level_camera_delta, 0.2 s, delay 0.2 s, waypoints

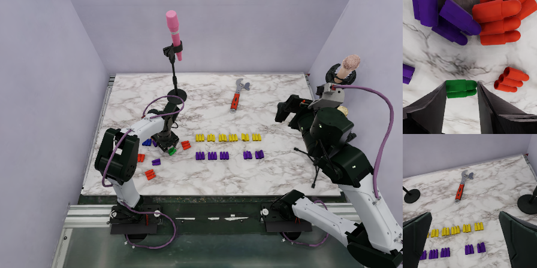R 291 544 420, 3 15 99, 98 18 -6, 87. L -143 908 458, -12 98 14, 73 -1 68, 36. Camera 947, 0 86 51, 100 0 0

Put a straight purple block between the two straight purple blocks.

R500500500500500500501 L497516495497500500485
